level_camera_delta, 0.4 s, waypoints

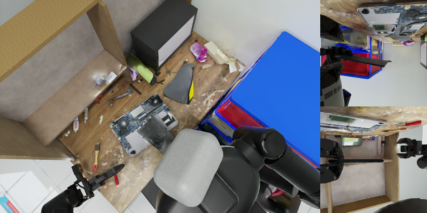R 103 943 72, -95 -12 28, 12 -99 -2, 6. L -186 965 -16, 83 0 55, 0 -100 0, 43. Camera 1092, 0 96 29, 100 0 0

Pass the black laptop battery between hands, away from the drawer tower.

R511525453500480486494 L500500500500500500499
